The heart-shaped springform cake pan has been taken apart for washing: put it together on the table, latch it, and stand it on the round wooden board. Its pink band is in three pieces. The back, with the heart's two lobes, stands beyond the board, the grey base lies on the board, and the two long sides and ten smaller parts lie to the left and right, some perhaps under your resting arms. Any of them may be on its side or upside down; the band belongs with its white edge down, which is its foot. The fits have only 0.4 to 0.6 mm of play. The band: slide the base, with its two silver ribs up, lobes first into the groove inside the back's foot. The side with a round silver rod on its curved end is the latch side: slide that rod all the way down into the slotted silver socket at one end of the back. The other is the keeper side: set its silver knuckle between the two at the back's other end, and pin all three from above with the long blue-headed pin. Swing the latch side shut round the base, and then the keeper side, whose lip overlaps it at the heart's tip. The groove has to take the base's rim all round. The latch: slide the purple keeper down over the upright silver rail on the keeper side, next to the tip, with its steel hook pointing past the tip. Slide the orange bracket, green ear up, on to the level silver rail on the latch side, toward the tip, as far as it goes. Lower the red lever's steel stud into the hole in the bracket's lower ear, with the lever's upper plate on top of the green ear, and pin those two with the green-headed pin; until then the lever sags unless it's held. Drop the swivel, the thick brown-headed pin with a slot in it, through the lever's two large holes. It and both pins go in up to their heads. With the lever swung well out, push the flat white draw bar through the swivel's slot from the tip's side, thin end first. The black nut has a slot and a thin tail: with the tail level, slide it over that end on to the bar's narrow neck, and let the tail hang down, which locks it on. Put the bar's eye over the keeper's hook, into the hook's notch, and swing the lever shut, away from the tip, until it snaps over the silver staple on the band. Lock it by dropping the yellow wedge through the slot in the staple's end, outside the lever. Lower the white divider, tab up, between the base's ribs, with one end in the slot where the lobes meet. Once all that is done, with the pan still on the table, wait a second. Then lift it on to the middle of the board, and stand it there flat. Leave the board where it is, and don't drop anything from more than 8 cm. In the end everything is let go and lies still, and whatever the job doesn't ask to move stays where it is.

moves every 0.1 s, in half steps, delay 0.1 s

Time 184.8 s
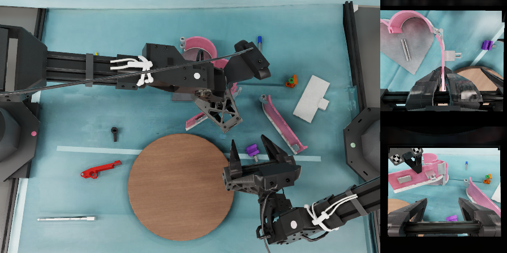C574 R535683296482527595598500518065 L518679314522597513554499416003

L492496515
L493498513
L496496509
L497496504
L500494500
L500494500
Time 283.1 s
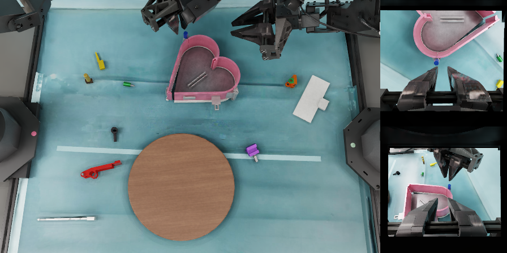C574 R525664353409540511512500599014 L497680361518596479423500436019

R470456459492526488500 L455478460496482488500
R471460456493522490500 L460476464496482488500
R469468455495520494500 L458484461496478488490
R470476463493526495500 L453494452494472487490
R470478466493526495500 L458496452493472486495
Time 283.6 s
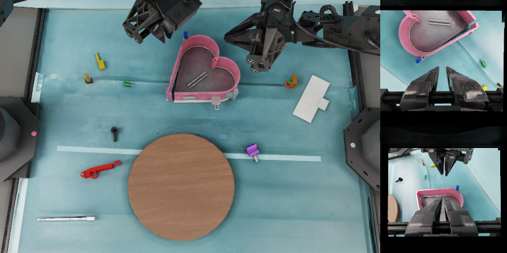C574 R520659344417550524532507595003 L487679351527594479433503426008

R462486459491528496500 L464508451490468485500
R458494456491534496500 L467518447489464483500
R455514451492540493500 L485532452488462481500
R454534449496540491500 L502542459487462479500
R466524468501524493500 L506532472489474487500
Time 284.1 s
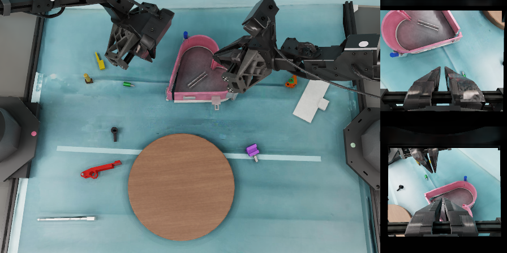C574 R514662334428558538554514583003 L481683342543588481452504413007

R469530473504522496500 L517532480492478488500
R469540478504530496500 L529538481492478488500
R466542472506526495500 L530542485493480490500
R465546466509522496500 L527540487493484495500
R466552472512524496500 L523534493494488496500
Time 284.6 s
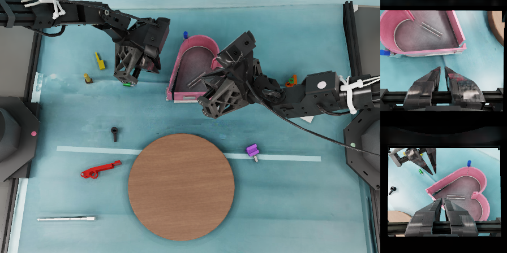C574 R509673326441562551571511570003 L485690339554583485468503405007

R469556473514524497500 L521532494495492498500
R471534479513516498500 L515524495497494499500
R476528483512512501500 L511514495
R479526488510510502500 L505508493
R480526487510508502500 L504506494
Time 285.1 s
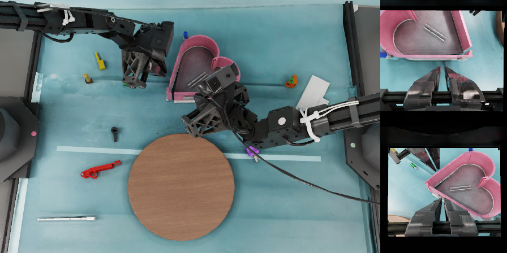C574 R506687321453561563582504557003 L488694339556581486474502403007

R480518487510506502500 L503506492
R482508491508506503500 L503506492
R482504491508504503500 L502504495
R484502495506502504500
R485504492506502504500
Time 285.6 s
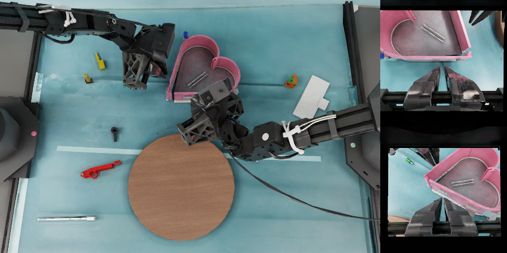C574 R505692319456560567584500554003 L489695338556582486474501404007

R484502495506502504500
R484502495506502504500
R484500495506500504500
R485496496506500504500
R484488495504500504500
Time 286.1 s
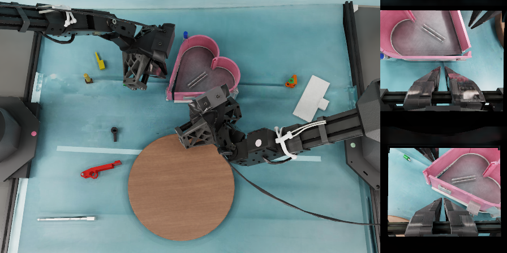C574 R504696319458559569585499552003 L489695338556582486474501404007

R485486496
R487486496
R487488497
R486486498
R490490498
